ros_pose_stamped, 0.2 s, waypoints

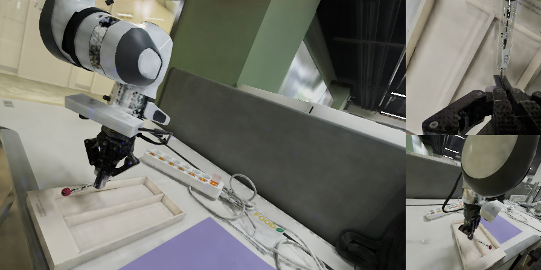R 344 149 64, -10 -5 -99, -45 89 0, 3. Camera 123 -220 336, 80 57 -21, 60 -71 37
pose: {position: {x: 0.3443, y: 0.1492, z: 0.0640}, orientation: {x: 0.233, y: -0.971, z: 0.014, w: 0.057}}
gripper: {position: 0.0034}

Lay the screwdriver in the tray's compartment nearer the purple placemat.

pose: {position: {x: 0.3500, y: 0.1429, z: 0.0620}, orientation: {x: 0.217, y: -0.975, z: 0.014, w: 0.050}}
gripper: {position: 0.0004}
